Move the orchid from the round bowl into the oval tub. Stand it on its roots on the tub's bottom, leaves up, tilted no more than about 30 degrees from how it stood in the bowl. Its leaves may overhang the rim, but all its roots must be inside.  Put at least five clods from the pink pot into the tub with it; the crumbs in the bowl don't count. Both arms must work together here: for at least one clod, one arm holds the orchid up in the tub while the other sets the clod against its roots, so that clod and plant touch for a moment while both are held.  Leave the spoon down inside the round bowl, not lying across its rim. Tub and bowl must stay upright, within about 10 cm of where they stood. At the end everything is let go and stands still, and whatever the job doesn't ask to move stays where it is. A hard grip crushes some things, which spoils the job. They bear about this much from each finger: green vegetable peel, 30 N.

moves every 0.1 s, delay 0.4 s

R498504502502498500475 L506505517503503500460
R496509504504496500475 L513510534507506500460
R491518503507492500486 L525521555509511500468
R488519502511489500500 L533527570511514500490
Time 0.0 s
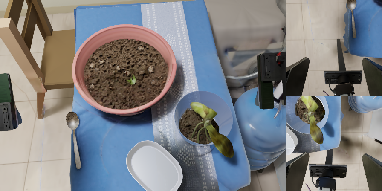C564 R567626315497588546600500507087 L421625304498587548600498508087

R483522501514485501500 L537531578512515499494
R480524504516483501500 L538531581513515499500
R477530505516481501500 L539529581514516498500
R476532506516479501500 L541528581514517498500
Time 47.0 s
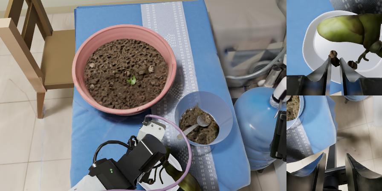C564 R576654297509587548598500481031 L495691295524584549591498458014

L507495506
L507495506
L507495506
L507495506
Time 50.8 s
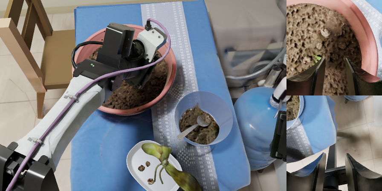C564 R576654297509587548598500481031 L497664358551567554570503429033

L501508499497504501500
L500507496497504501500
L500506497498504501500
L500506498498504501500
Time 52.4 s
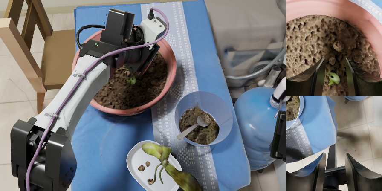C564 R576654297509587548598500481031 L497669366553570548565502424033

L500498501
L500498501
L501497501
L501496502
L501496502
L501496502
L500496501
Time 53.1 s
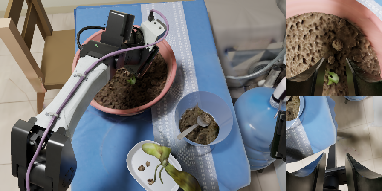C564 R576654297509587548598500481031 L497670366553571547565501424033

L500497501
L500497501
L507502503499500501506
L513508505497500501506
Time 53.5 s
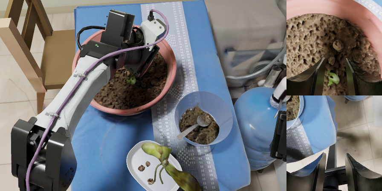C564 R576654297509587548598500481031 L497669366553570548565502424033

L516511509497500502500
L519520505495500503500
L513522498493500503500
L506518494493499503500
L500513494494498503500
L499509496495498502500
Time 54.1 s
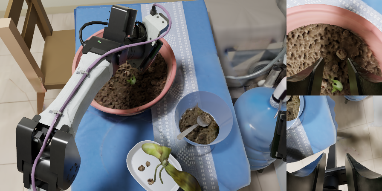C564 R576654297509587548598500481031 L500668371554568550565504424039

L499517496494498503500
L499525496493498503500
L499530496492498504500
L499531495492499504500
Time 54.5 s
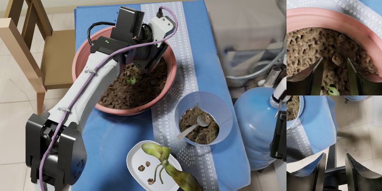C564 R576654297509587548598500481031 L503671371554569547564503423039

L499527495493499504500
L500521495494499503500
L500514496496499502500
L500510496497499502500
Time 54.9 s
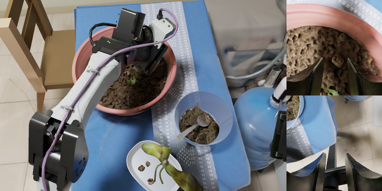C564 R576654297509587548598500481031 L503675371553572545564501424039

L501509497497499502500
L501509497497499502500
L501509496497499502500
L501509496497499501500
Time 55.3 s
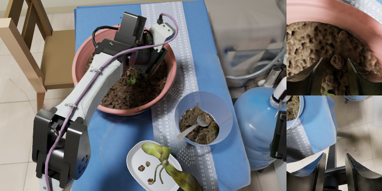C564 R576654297509587548598500481031 L503679370552574543565500424039

L501508496497500501500
L500507497
L499505498
L499503498
L499503498
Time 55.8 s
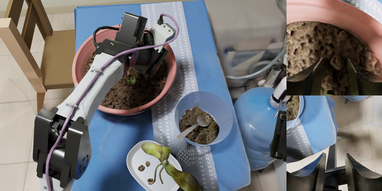C564 R576654297509587548598500481031 L503680370551574543565499424039

L499503498
L499503498
L499503499
L499503498
L500502498
L499502499
L499502499
L500502499
L500502499
L500502499
L499502499
L499502499
L500502499
L500502499
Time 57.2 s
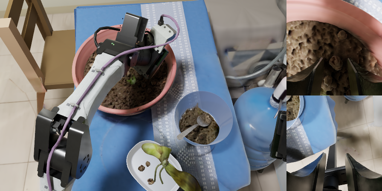C564 R576654297509587548598500481031 L503681370551575542565499424039

L500502499500500500494
L500502499500500500494
L499502499500500501487
L499502500500500501487
L499502500500500501487
L499501501500500501487
L499501501500500501489
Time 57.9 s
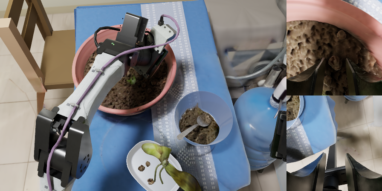C564 R576654297509587548598500481031 L503681370551575542565498424032

L499501501501499501490
L499501501501499501494
L499501501500500501494
L499501501500500501494
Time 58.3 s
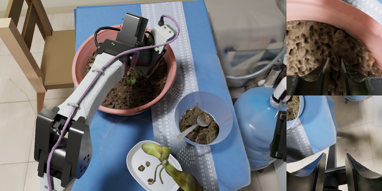C564 R576654297509587548598500481031 L503681369552575541565497424018

L499501501500499501504
hold
hold
hold
